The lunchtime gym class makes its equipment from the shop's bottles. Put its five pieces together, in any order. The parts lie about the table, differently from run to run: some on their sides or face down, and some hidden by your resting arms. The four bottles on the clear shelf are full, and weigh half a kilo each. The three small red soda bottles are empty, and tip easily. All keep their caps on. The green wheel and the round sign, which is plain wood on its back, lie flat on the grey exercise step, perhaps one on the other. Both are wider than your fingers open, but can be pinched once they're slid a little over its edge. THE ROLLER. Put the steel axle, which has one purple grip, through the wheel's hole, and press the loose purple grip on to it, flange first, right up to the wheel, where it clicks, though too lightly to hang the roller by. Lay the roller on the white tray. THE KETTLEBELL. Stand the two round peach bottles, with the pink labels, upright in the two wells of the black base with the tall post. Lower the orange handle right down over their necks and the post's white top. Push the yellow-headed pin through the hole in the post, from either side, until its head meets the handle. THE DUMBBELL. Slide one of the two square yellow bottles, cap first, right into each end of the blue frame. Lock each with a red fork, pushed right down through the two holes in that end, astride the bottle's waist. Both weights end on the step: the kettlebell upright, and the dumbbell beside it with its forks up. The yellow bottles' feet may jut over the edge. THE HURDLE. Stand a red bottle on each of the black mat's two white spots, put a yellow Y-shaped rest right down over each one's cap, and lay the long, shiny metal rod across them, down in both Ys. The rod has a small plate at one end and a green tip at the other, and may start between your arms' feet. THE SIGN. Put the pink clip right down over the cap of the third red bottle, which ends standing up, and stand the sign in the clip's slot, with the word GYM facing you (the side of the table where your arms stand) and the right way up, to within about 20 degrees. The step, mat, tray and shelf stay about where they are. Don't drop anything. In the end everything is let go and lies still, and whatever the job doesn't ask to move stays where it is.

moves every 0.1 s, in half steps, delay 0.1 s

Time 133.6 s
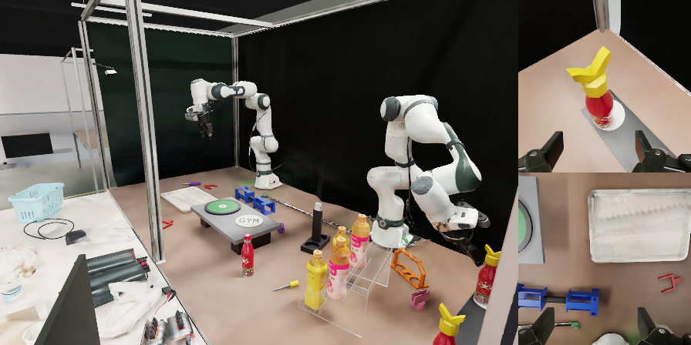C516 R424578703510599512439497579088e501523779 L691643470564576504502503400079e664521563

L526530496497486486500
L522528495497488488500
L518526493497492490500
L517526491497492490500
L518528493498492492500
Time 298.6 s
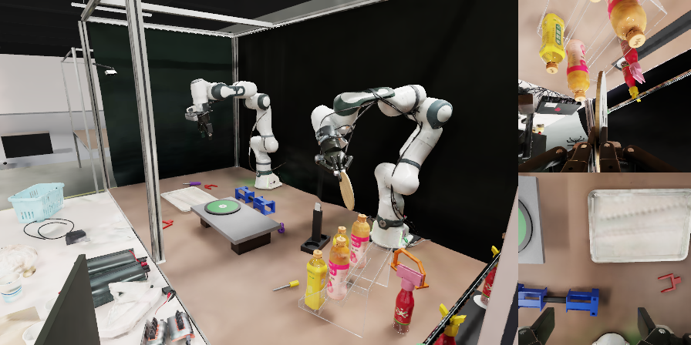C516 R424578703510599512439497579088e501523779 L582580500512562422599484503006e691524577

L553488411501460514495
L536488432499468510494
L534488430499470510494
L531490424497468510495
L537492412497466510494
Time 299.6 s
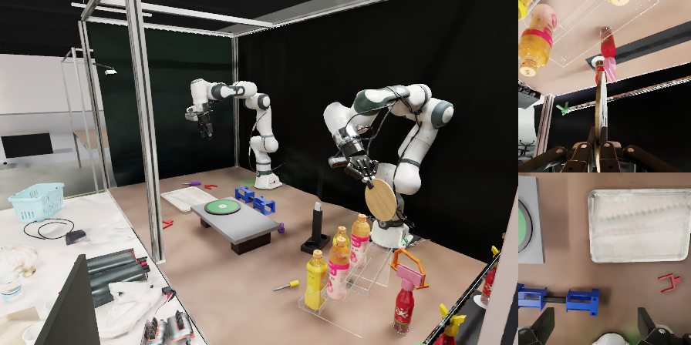C516 R424578703510599512439497579088e501523779 L601579477527567431595495532006e690523578

L523494410492476504494
L526494406490476503494
L534494396490474503495
L525492410488478501494
L526500406488478501494
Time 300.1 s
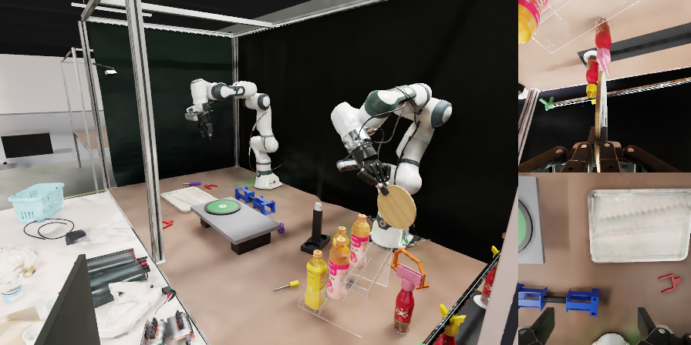C516 R424578703510599512439497579088e501523779 L608580466532569435591498542006e686522576

L528508404488478501494
L534516396486476501495
L528538408486476499495
L519554425486476497495
L506552441486480495495
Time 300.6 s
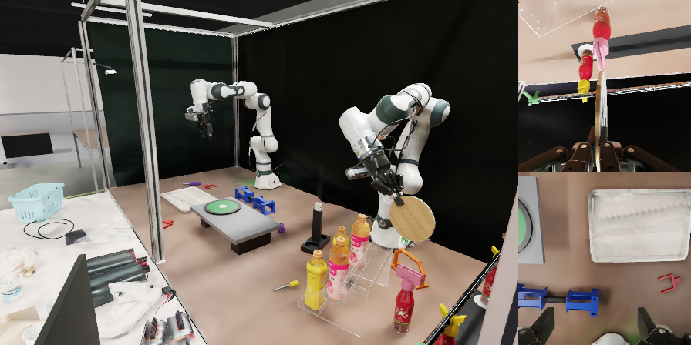C516 R424578703510599512439497579088e501523779 L615586455535571439586501551006e681522574

L499552454486484495494
L500546460486488495495
L504534464486490495495
L508528465488492495495
L508522467488494495495
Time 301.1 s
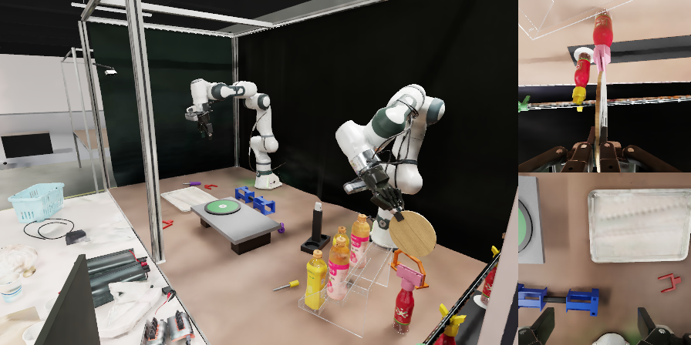C516 R424578703510599512439497579088e501523779 L614596453539570441583501556006e675521571

L508514467488496495495
L508512467486496495495
L508512467486494495495
L506514468488494495494
L506512468488494495495
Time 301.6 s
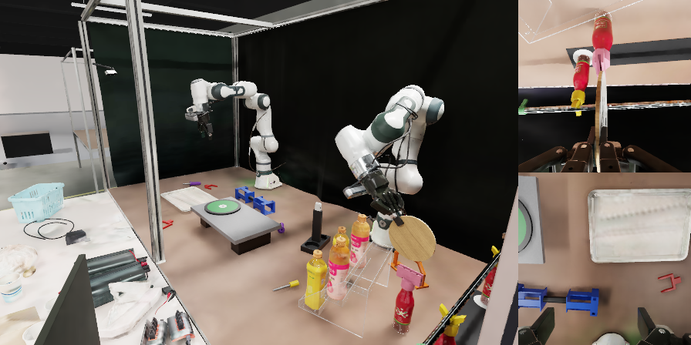C516 R424578703510599512439497579088e501523779 L615600452539570440583501556006e674521570

L506512468488496495495
L506512468488496495495
L506508468488496495495
L508504467488494495495
L506500466488494495495
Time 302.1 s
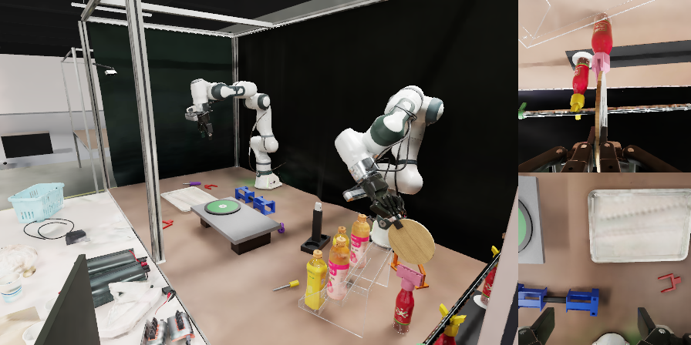C516 R424578703510599512439497579088e501523779 L615603453539570441583501556006e673521570

L506498466488496495495
L506498466488496495495
L506496466488496497495
L506496468488496495494
L508496467488496495495
L508496467488494495495
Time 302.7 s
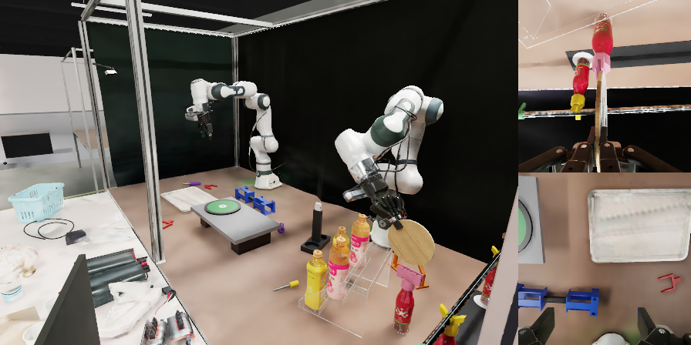C516 R424578703510599512439497579088e501523779 L614603452539570441583501556006e673521570

L508496467488494495495
L508496467488494495495
L506496468488496495495
L506496468488496495495
L504498472490496497495
L503498476490496497495
L503496476492496496495
L503496476492496496495
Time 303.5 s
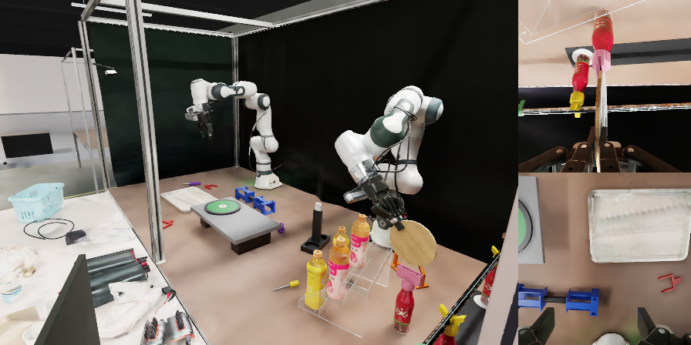C516 R424578703510599512439497579088e501523779 L615603451540569440582502557006e672521570

L503496476492496496495
L503494476492496496495
L503494476492498496495
L503494476492498496495
L503494476492498496495
L503494476492498496495
L503494478492498496495
L501496480494496498495
L497498486
L497496486
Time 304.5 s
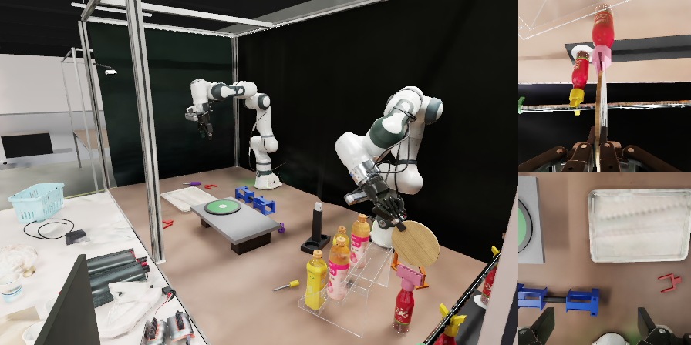C516 R424578703510599512439497579088e501523779 L616603450541567438582502557006e671521569

L497494488
L497494488
L497492488
L497492488
L497494488
L497494488
L497494488
L497494488
L497496488
L497500488496500498495
L498504492
L500506494
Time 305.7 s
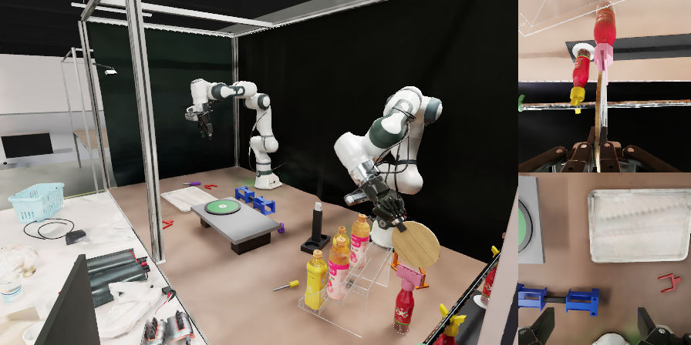C516 R424578703510599512439497579088e501523779 L615603449542566438582503557006e670521569

L500508496
L502508498498502500495
L502508498
L502508500
L504512502498504500495
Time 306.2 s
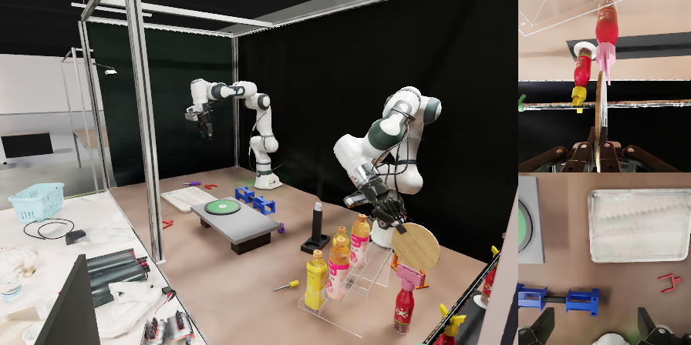C516 R424578703510599512439497579088e501523779 L615604448541566437582503557006e669521568

L504512504
L504512506
L504510508
L504508506
L504506506
